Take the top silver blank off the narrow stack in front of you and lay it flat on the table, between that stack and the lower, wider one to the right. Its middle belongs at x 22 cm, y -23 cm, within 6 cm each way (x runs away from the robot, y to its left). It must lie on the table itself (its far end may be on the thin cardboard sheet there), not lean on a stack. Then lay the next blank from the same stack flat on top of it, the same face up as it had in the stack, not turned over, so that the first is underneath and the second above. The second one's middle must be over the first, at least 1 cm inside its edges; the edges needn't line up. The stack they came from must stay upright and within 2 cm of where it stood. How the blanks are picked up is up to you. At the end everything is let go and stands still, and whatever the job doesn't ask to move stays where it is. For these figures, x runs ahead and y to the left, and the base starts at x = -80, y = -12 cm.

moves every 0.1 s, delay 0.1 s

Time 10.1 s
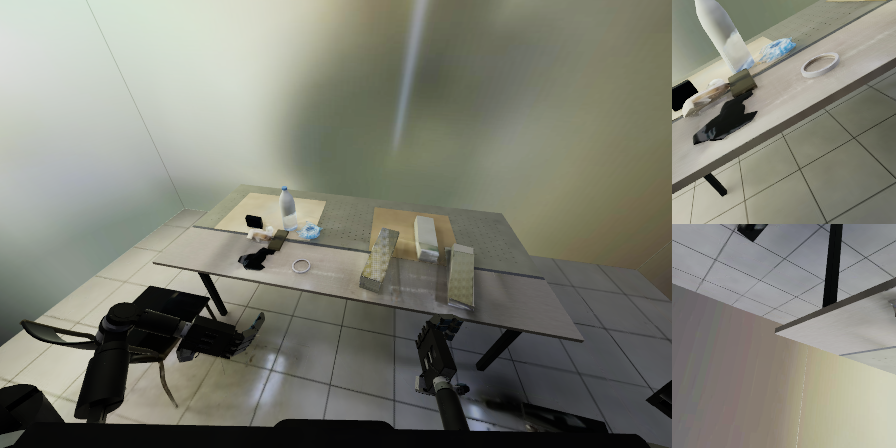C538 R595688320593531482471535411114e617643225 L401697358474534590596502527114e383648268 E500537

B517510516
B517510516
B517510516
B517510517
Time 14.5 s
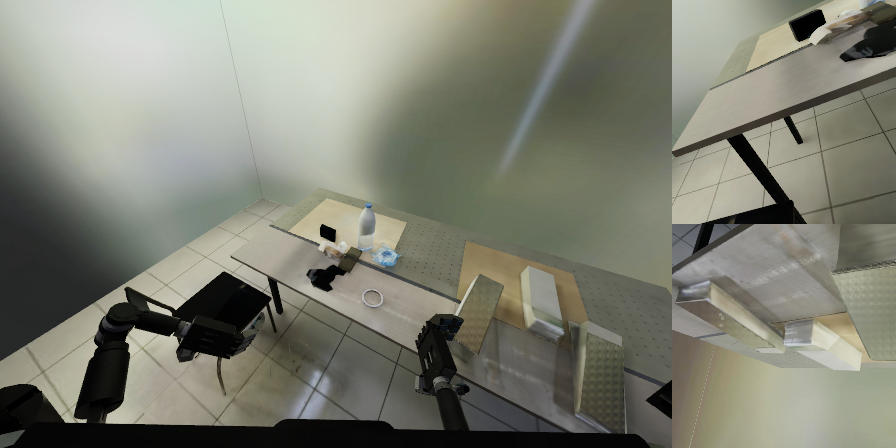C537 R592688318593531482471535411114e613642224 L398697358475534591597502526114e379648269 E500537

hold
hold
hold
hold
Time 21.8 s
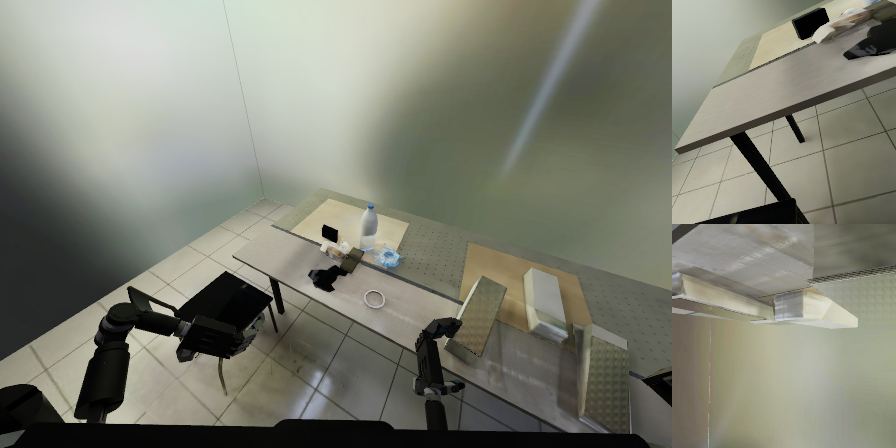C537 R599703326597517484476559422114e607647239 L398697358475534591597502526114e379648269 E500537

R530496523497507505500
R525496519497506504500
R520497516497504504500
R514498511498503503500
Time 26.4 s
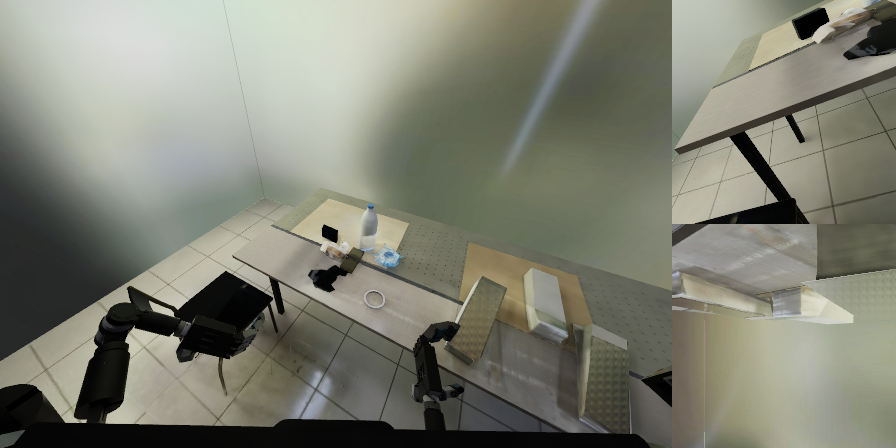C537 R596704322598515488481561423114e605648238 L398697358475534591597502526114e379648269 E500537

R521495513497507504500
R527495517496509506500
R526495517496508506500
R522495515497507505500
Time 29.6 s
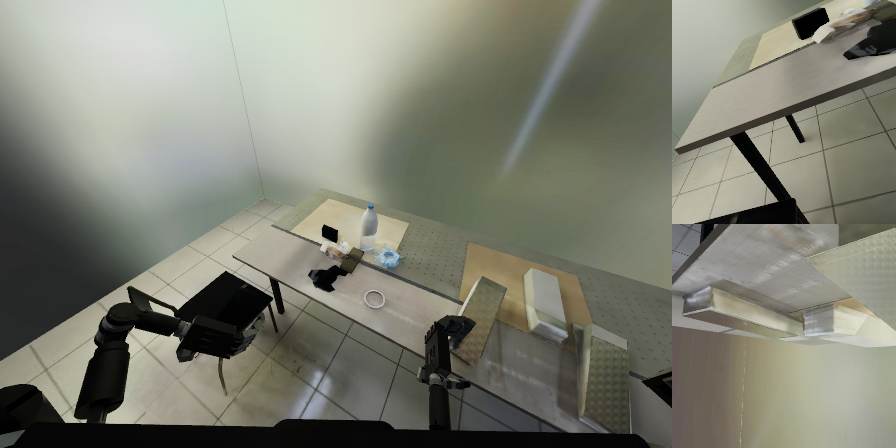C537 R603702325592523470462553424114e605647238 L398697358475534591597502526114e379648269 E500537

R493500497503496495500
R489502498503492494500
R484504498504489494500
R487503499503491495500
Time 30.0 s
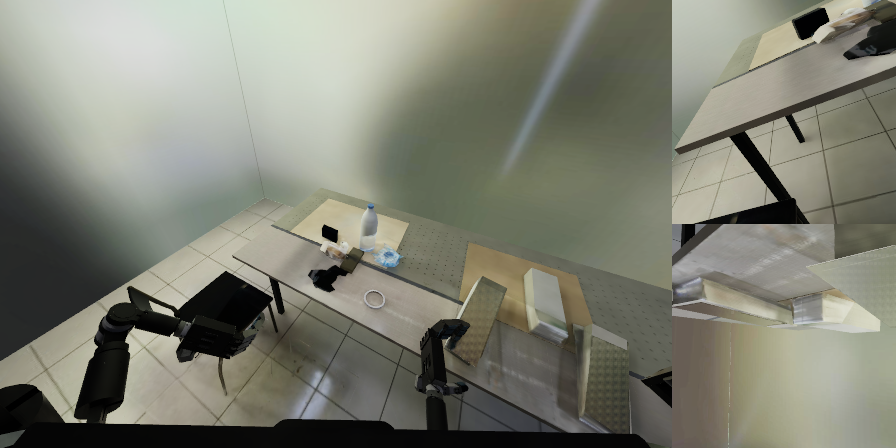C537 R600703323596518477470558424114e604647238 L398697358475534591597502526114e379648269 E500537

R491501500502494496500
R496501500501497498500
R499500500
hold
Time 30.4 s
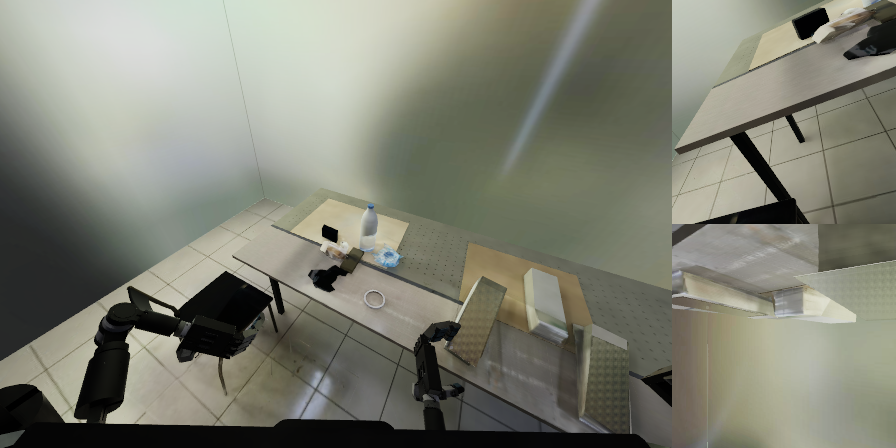C537 R596704323598514487481561423114e604648239 L398697358475534591597502526114e379648269 E500537

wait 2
R503499507500500500486
R507498515500499500486
R511499519500499500505
R515499521
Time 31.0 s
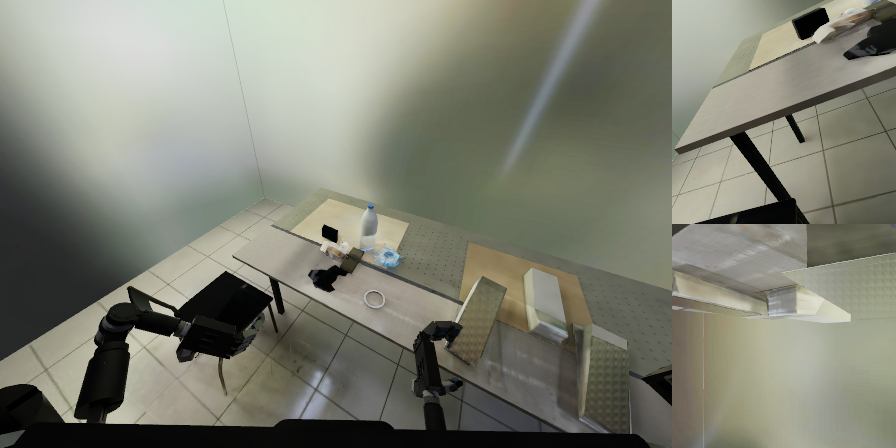C537 R597704326598514488482561423101e605648240 L398697358475534591597502526114e379648269 E500537

R516499520
R517499519
R518500518
R518500518
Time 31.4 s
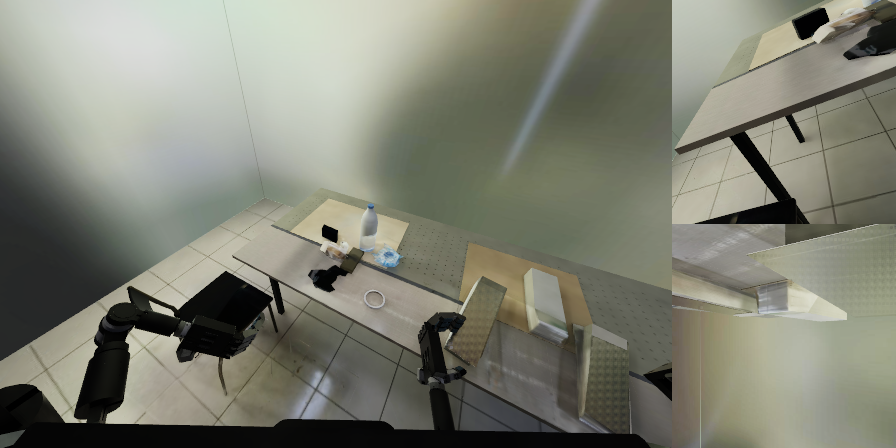C537 R604704334598514488482561423101e610648244 L398697358475534591597502526114e379648269 E500537

R513499514
R509499510
R505500505
R501500502
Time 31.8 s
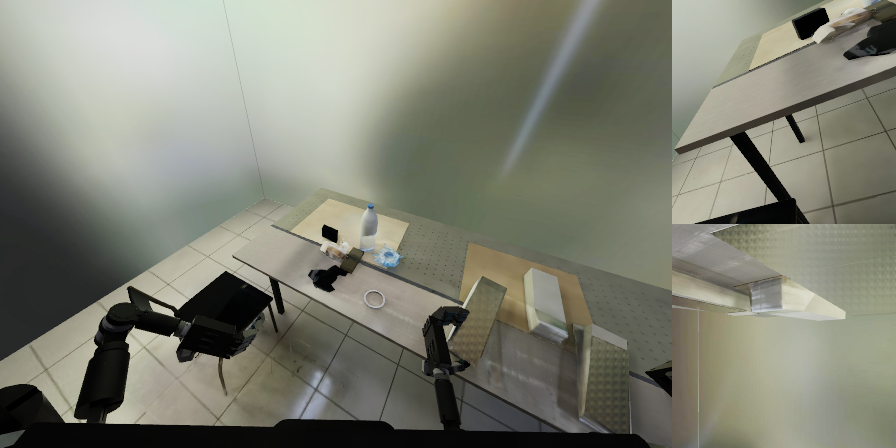C537 R609704339598514488482561423101e613648247 L398697358475534591597502526114e379648269 E500537

hold
hold
hold
R500500500500500500460
R500500500500500500460
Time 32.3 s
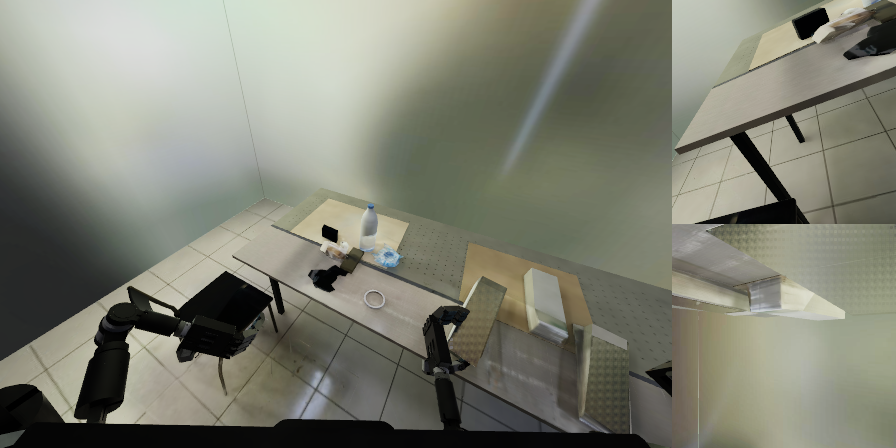C537 R609704340598514488482561423077e613648247 L398697358475534591597502526114e379648269 E500537

R500500500500500500460
R500499500500500500460
R500499500500500500496
R500500500500500500483
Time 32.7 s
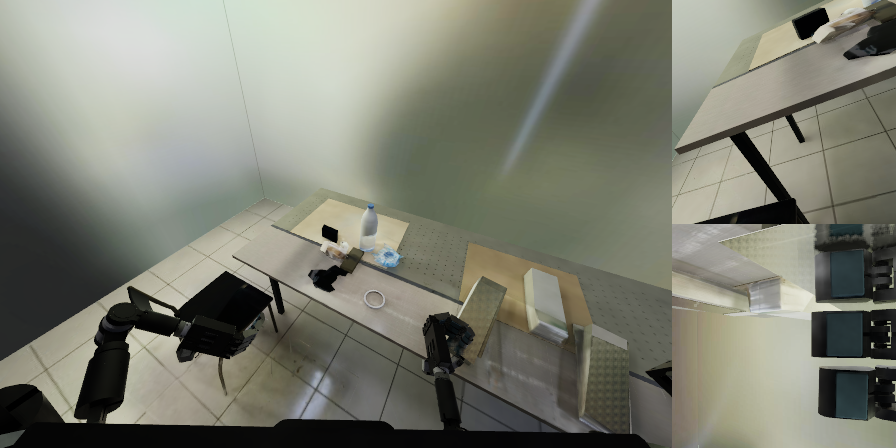C537 R609704340598514488482561423009e613648247 L398697358475534591597502526114e379648269 E500537

hold
hold
hold
hold
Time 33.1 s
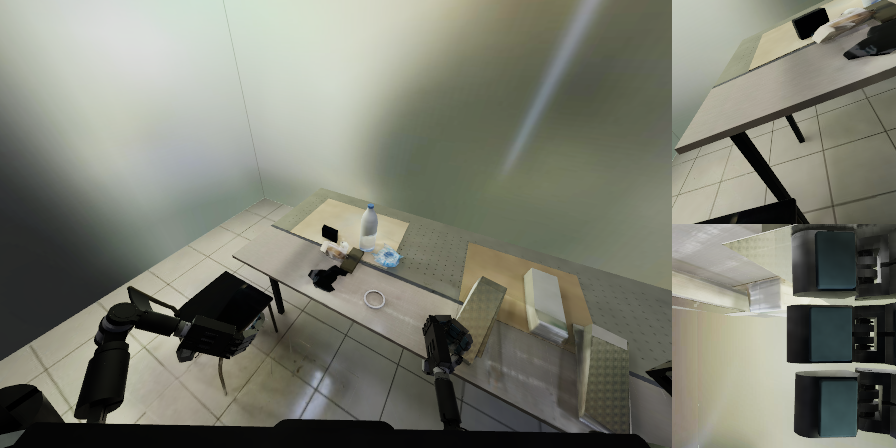C537 R609704340598514488482561423000e613648247 L398697358475534591597502526114e379648269 E500537

hold
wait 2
R500494499501500499500
R500488499
R499483497
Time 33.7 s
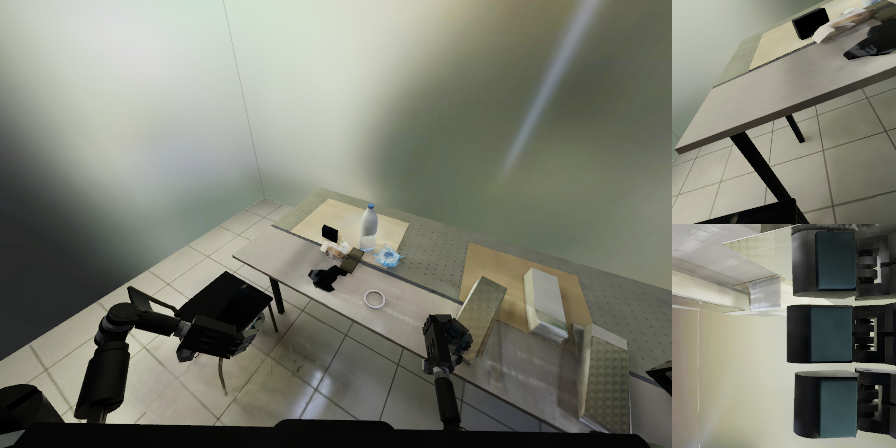C537 R609702340598513488482562424000e614648247 L398697358475534591597502526114e379648269 E500537

R500480494
R500483495
R500488496
R500494498
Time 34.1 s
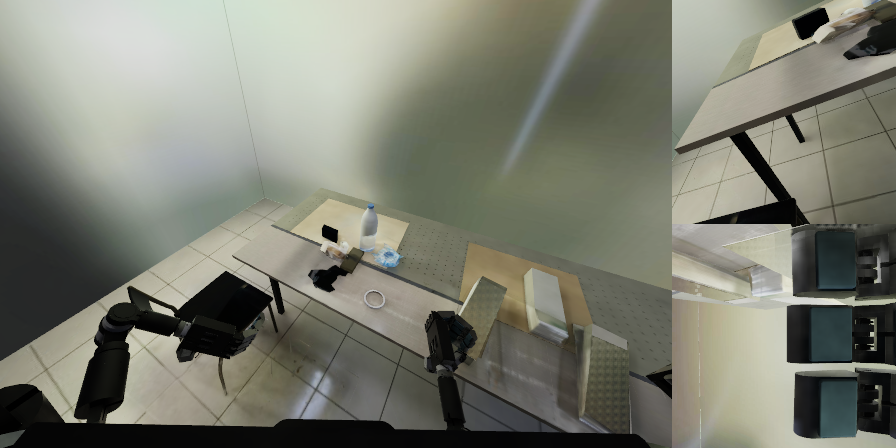C537 R608695338598513488483563424000e617647244 L398697358475534591597502526114e379648269 E500537

hold
hold
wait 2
R505500492501499499500
R510500485501497499500
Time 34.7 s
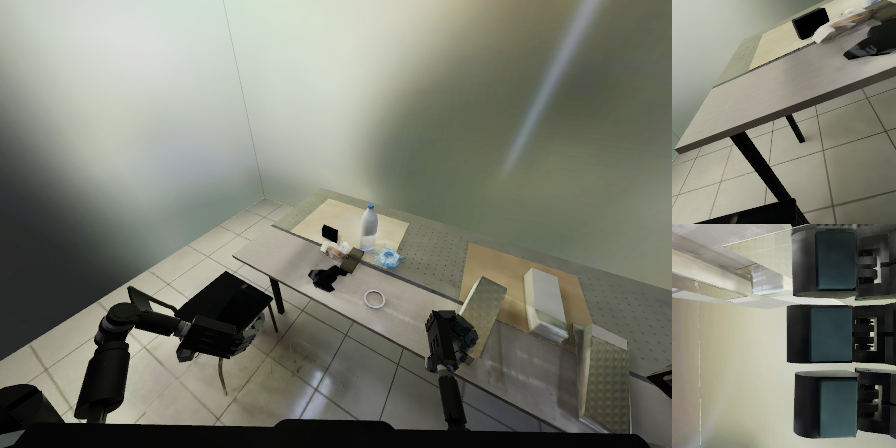C537 R609694338598513488483563424000e619646242 L398697358475534591596502526114e379648269 E500537

R520500471500495500500
R527500461500493500500
R534500453500492499500
R538499448500491499500
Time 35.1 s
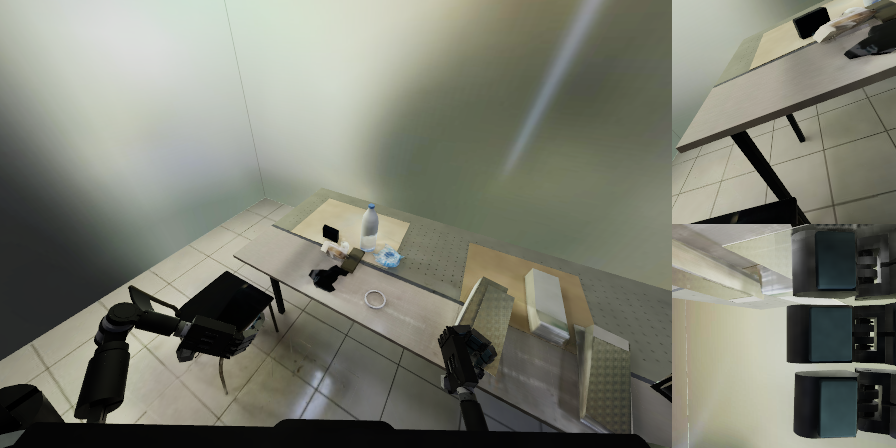C537 R618694325599514496488563423000e631641234 L398697358475534591597502526114e379648269 E500537

R539499446500490498500
R538499446500491498500
R534501452499492499500
R530503458499492499500
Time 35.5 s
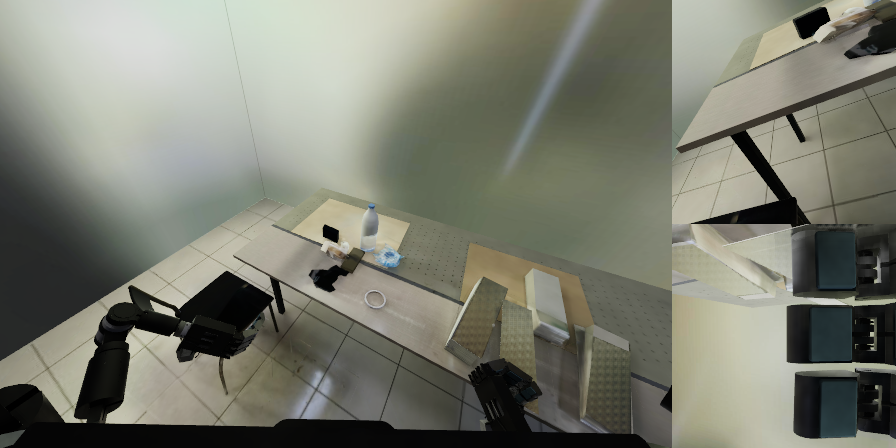C537 R633695302599513509499563422000e647630226 L398697358475534591597502526114e379648269 E500537

R520515474499495500500
R512525488499497500500
R507528501498499501500
R505527508496500501500
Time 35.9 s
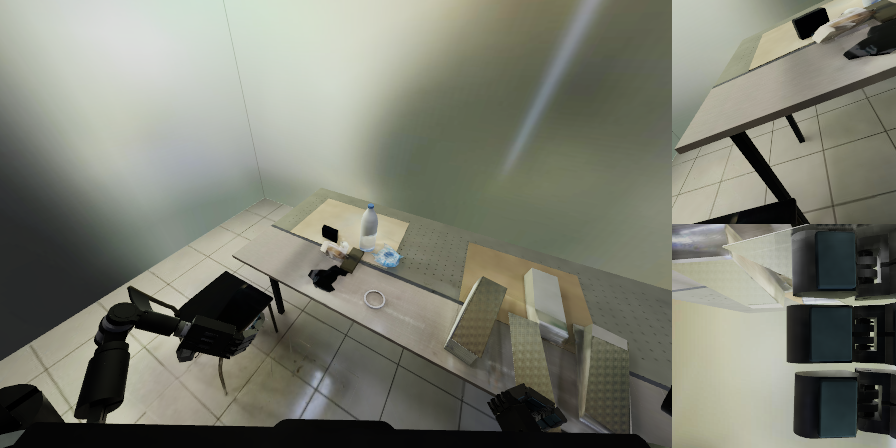C537 R641701293598513515504562421000e650628224 L398697358475534591597502526114e379648269 E500537

R507519516495501502500
R510512520494501503500
R510507517495501502500
R508504513497501502500
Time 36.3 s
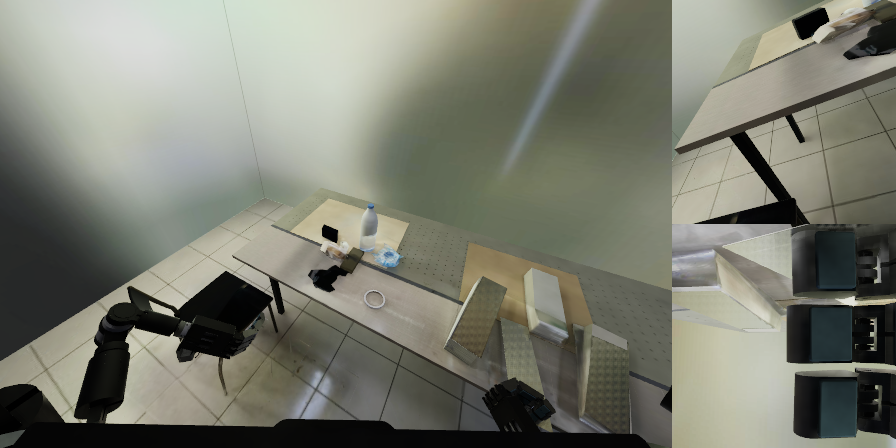C537 R643710297597518514502556417000e649629227 L398697358475534591597502526114e379648269 E500537

R503502507
hold
hold
hold
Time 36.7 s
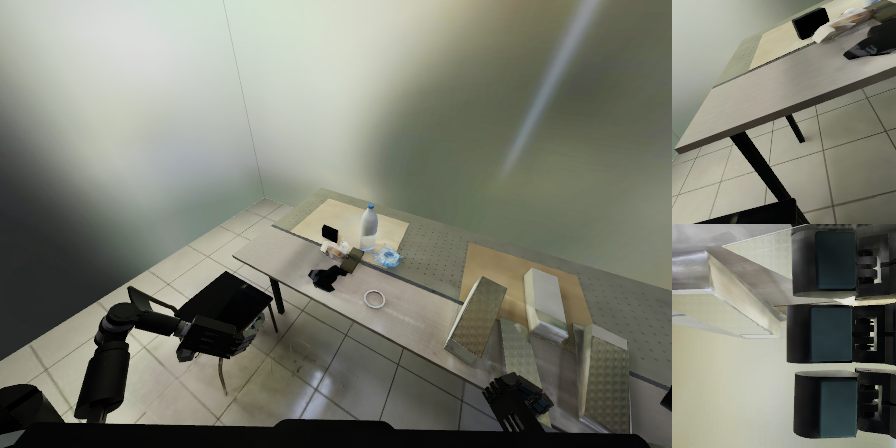C537 R645711301597520513500554416000e652628229 L398697358475534591597502526114e379648269 E500537

R503501506496500501500
R506504512493500503500
R508506512491500504500
R506508510489500505500
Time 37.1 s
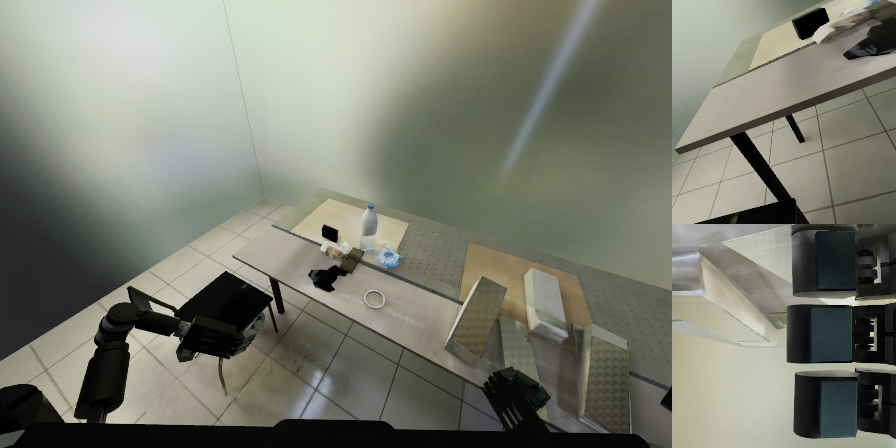C537 R646712304596524511498548412000e655626231 L398697358475534591597502526114e379648269 E500537

R504509506489501505500
R503509503489501505500
R502507501492501504500
R502504501494500503500
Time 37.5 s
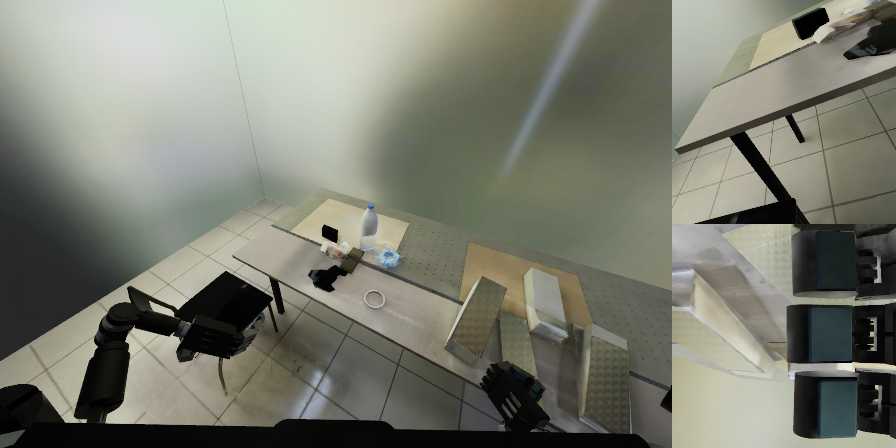C537 R647716306595532507495535407000e661621234 L398697358475534591597502526114e379648269 E500537

R500502501497500501500
hold
hold
hold
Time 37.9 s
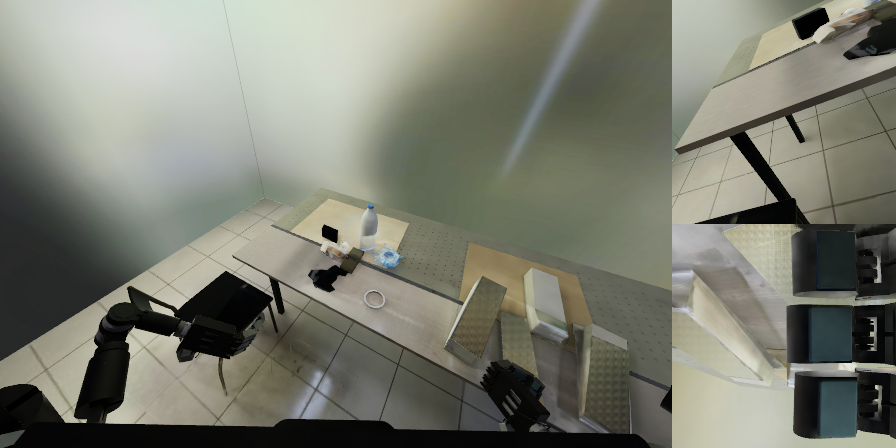C537 R648716307594534505494531405000e663619235 L398697358475534591597502526114e379648269 E500537

hold
R500500500500500500540
R500500500500500500540
R500500500500500500540
R500500500500500500529
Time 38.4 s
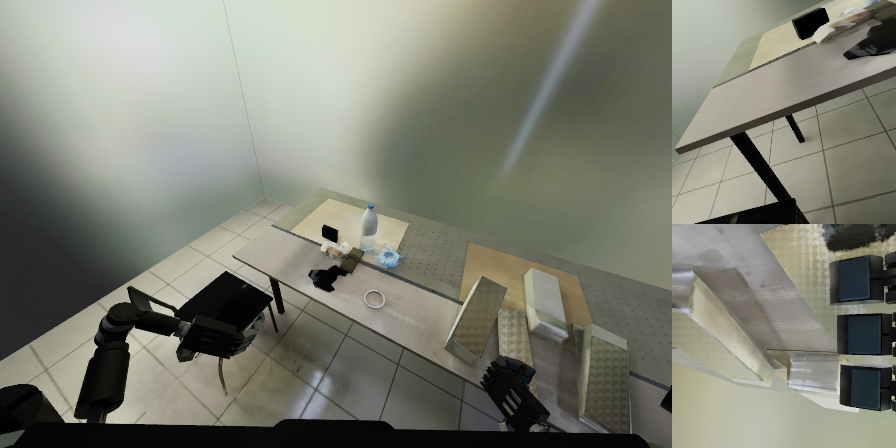C537 R648717307594534505494531405050e663619235 L398697358475534591597502526114e379648269 E500537

R500500500500500500514
hold
hold
hold
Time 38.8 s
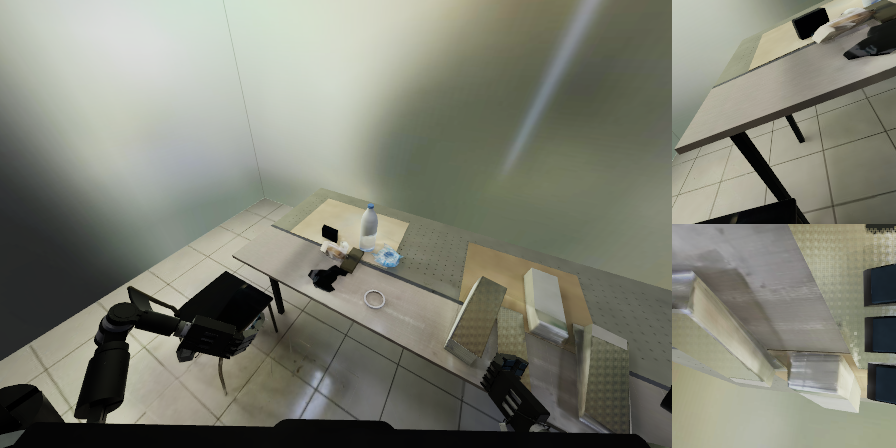C537 R648717307594534505494531405070e663619235 L398697358475534591597502526114e379648269 E500537

hold
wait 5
R497496493501500500540
R493492486502500500540
R490489480502500499519
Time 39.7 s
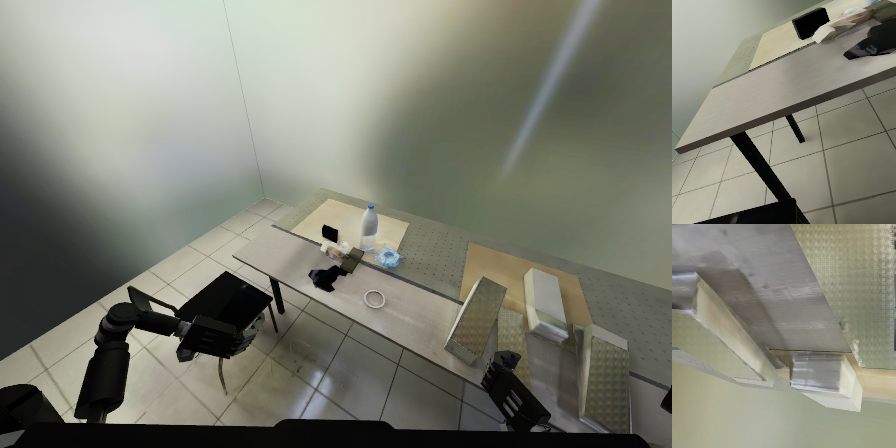C537 R647716305594534504493531405104e663619233 L398697358475534591597502526114e379648269 E500537

R489488477502500499505
R489480478504500499500
R490471480505499498500
R487463481506499498500
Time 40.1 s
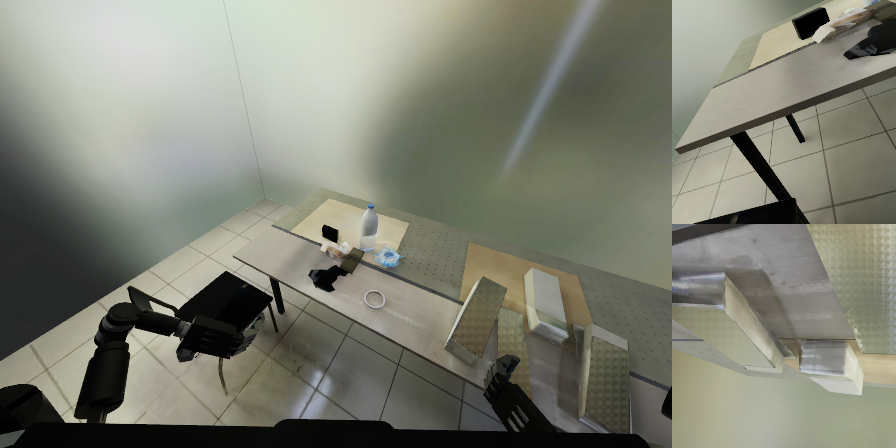C537 R643709296595531507495536407114e662618228 L398697358475534591597502526114e379648269 E500537

R484457481506499498500
R474466494504502499500
R466477508502504499500
R456490523499507501500
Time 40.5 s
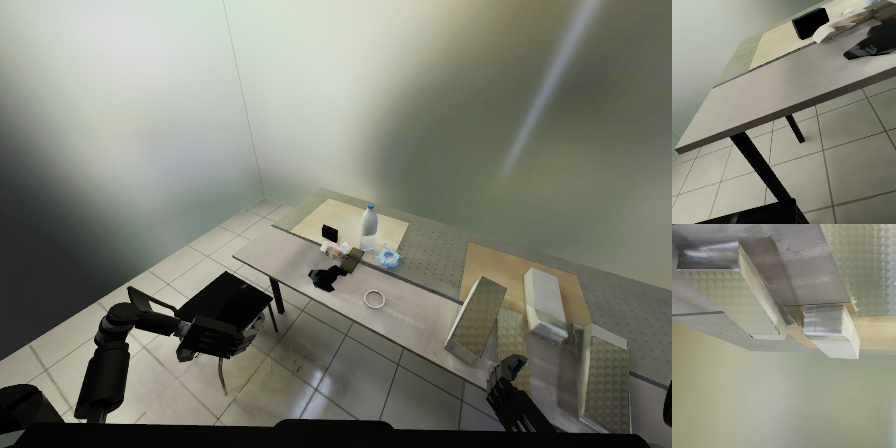C537 R634693292596527508496543410114e661616223 L398697358475534591597502526114e379648269 E500537

R451498532497509502500
R448500535497510503500
R448500535497509504500
R451501532497508504500
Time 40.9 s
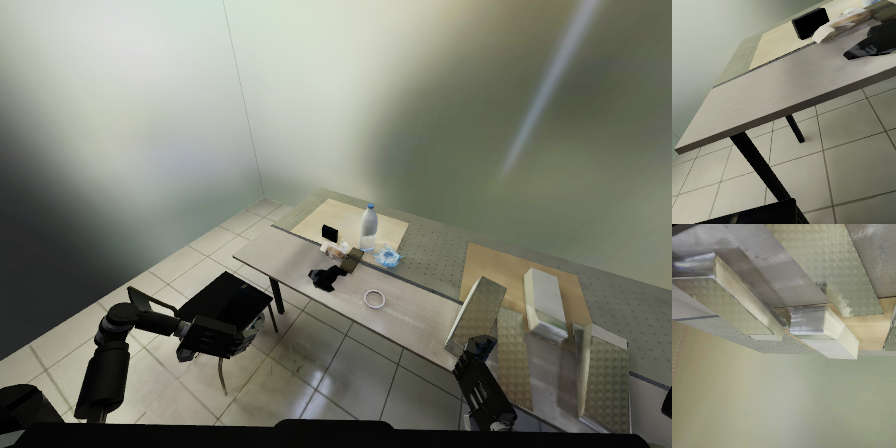C537 R614691305596528496484540410114e644630221 L398697358475534591597502526114e379648269 E500537

R456501529497508503500
R464501523498507502500
R471500519499505502500
R481499513499503501500
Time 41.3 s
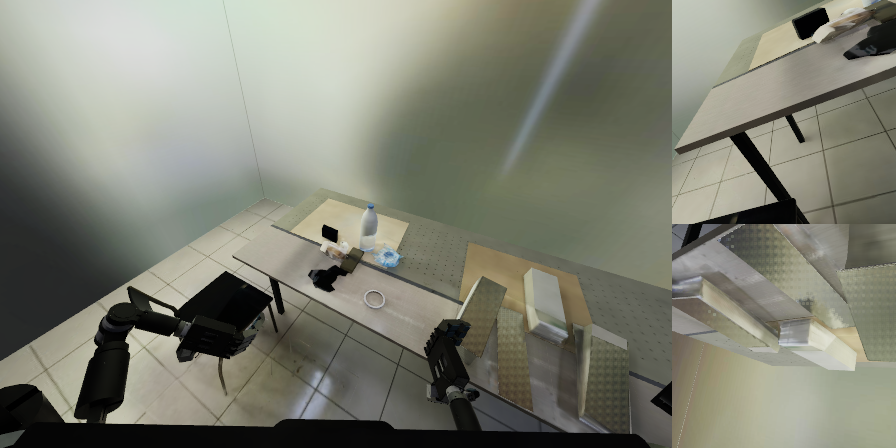C537 R598692317594530485474536410114e622641225 L398697358475534591597502526114e379648269 E500537

R487499509499502501500
R493500504
R498500502
hold
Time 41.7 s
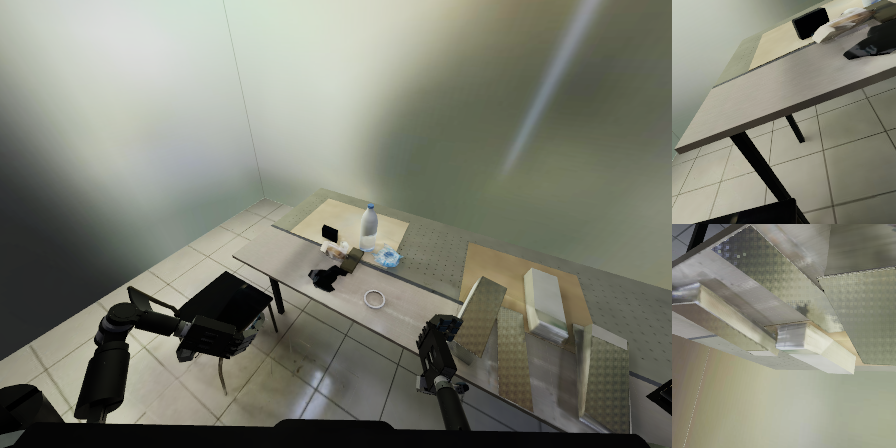C537 R594692320593531482471535411114e615643227 L398697358475534591597502526114e379648269 E500537

Re496499497
R505502504501502499500
R510505508503503498500
R520508516505504497500e504504517
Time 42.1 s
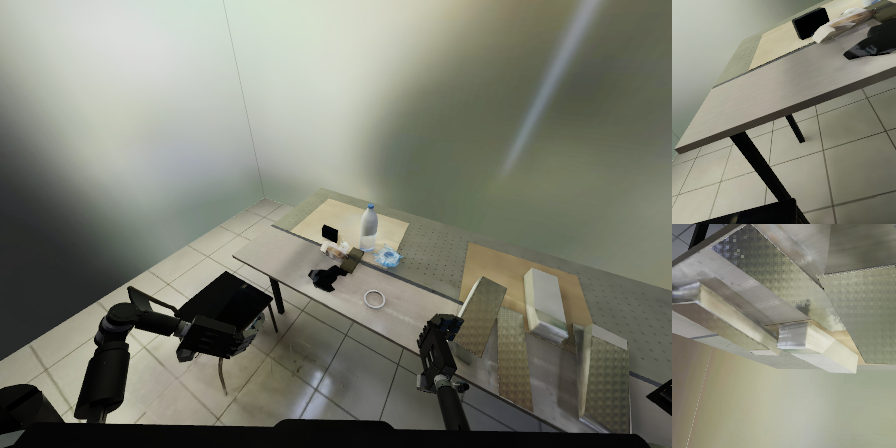C537 R595693321593531481470536412114e615643228 L398697358475534591597502526114e379648269 E500537

R527510523506505496500
R530512525506506495500
R530512525507507495500
R525510522506506496500
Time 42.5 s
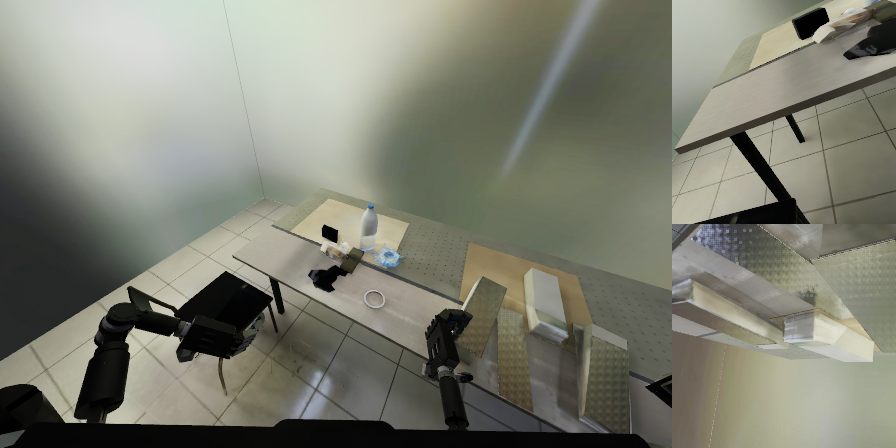C537 R606698329593528475465544418114e616646236 L398697358475534591597502526114e379648269 E500537

R520507518504504496500
R514505512503502497500
R509503508502502498500
R504501504
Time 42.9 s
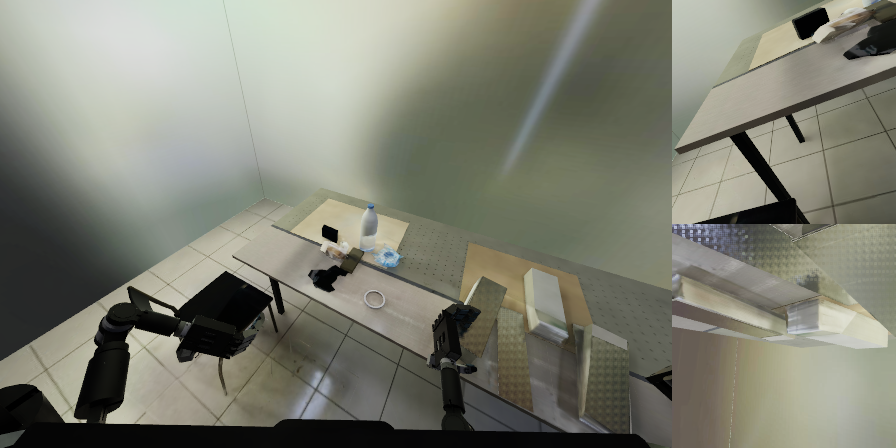C537 R614701336593525471462551423114e615647243 L398697358475534591597502526114e379648269 E500537

hold
hold
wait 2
R500501500
R500502500
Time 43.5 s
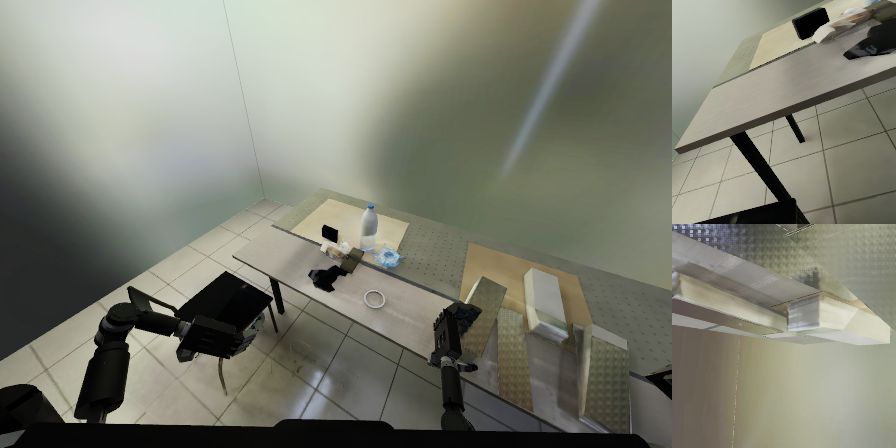C537 R615701336593524471462552423114e614647244 L398697358475534591597502526114e379648269 E500537

hold
R500502500
R500502500
hold
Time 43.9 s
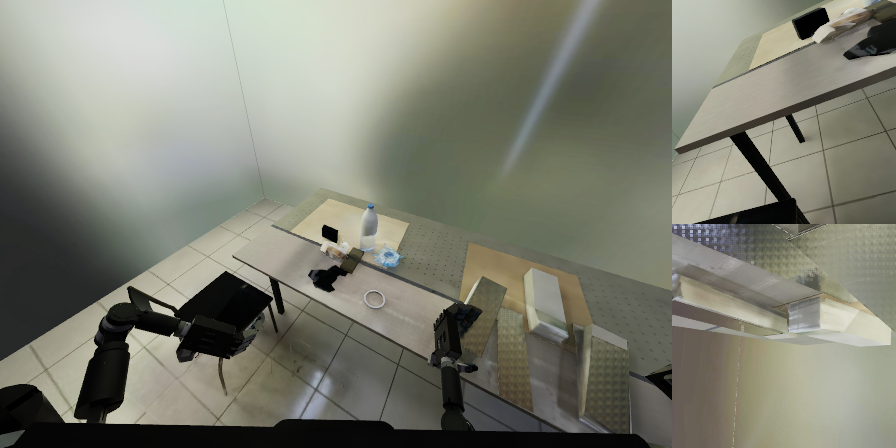C537 R615702336592524471462552423114e614647244 L398697358475534591597502526114e379648269 E500537

R499502500
R499503500
hold
R500502500
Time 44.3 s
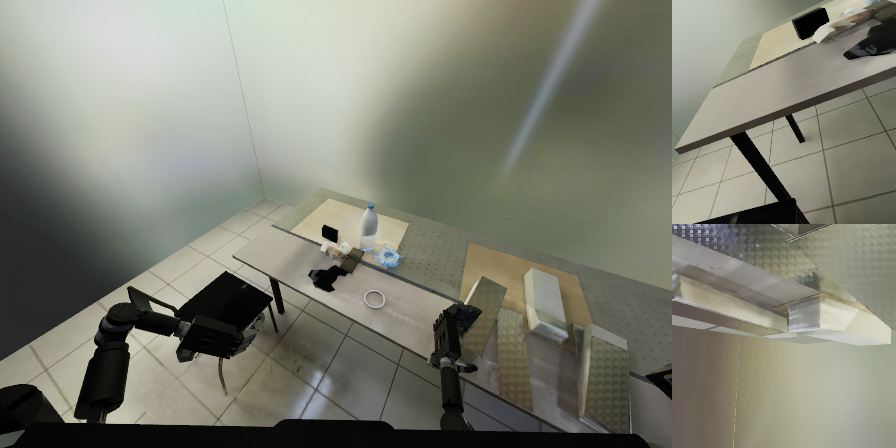C537 R615703336593524471462552423114e614647244 L398697358475534591597502526114e379648269 E500537

R500500500
R500500500
hold
hold
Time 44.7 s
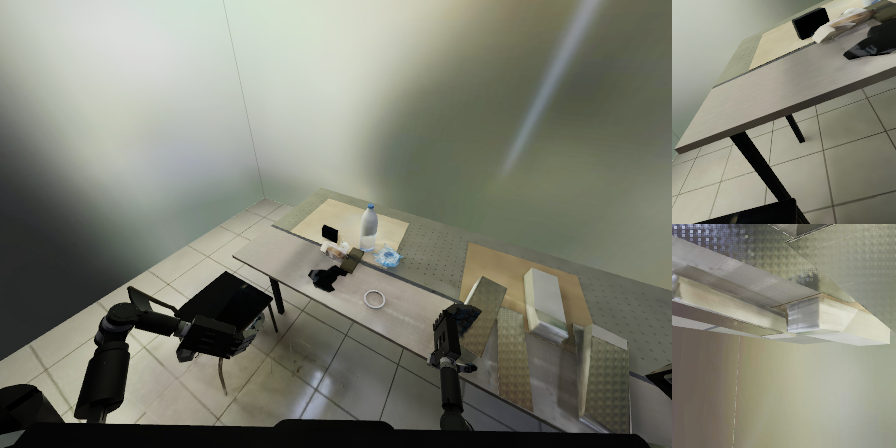C537 R615703336593524471462552423114e614647244 L398697358475534591597502526114e379648269 E500537

hold
R498500498
R496500495
R490499490
R486499485
R485500483
R485500483
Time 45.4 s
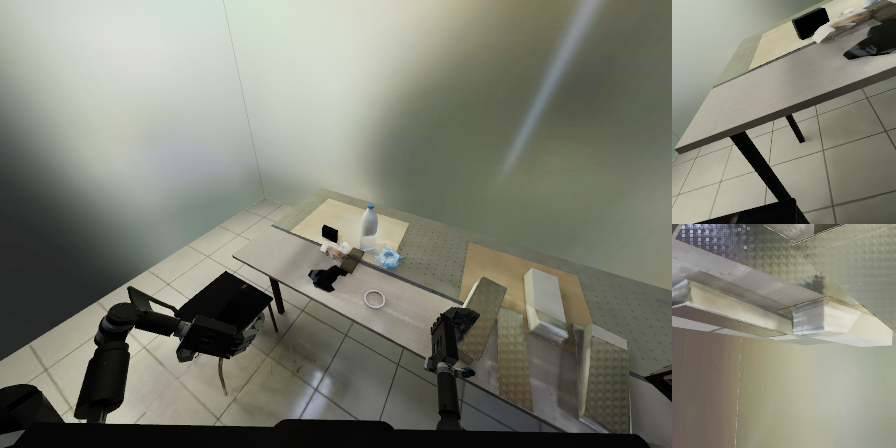C537 R611703332592524471462552424114e611647242 L398697358475534591597502526114e379648269 E500537

R484500484
R484500484
R486500485
R488500486500499499500
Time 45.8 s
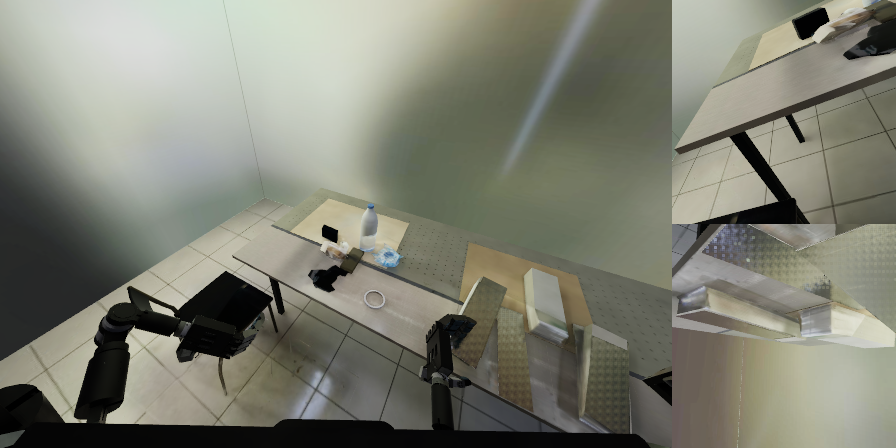C537 R604703325592524470462552424114e607647239 L398697358475534591597502526114e379648269 E500537

R491499492502498497500
R494498497504497495500
R490501498504492493500
R483504497504488493500
